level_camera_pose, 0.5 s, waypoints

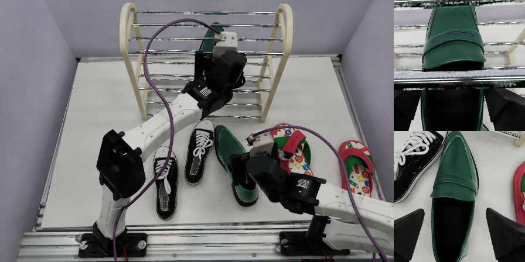R 143 810 359, -28 52 81, 95 0 32, 88. L 54 676 608, 0 33 94, 100 4 -2, 81. Camera 952, -1 87 50, 100 1 0
R536703340472552581595500532088 L514669402500533594600504498081

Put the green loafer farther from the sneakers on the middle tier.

R536703340472552581595501532088 L514668401501533594600504497040
